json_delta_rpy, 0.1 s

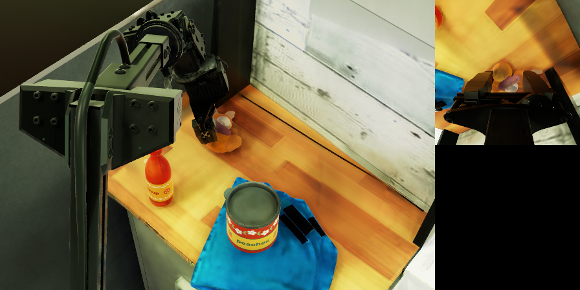R 375 194 41, 18 -19 -97, 71 70 -1, 39. Camera -17 -142 621, 49 40 -77, 63 -77 0

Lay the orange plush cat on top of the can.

{"arm": {"grip": 0.53}}
